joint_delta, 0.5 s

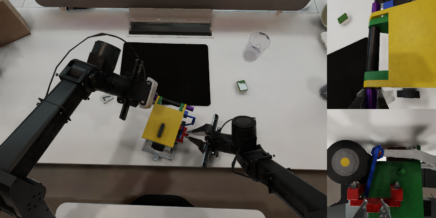R joints 15 94 37 16 -50 145, 309 -81 75, 25 87 -43, -96 28 0, 14. L joints -20 113 103 -54 42 85, 400 39 179, 4 -75 -66, -90 25 -35, 12. Camera 143 -4 756, 35 1 -94, 4 -100 0

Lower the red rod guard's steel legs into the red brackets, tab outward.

R499503500510500500486 L499499495506506498488
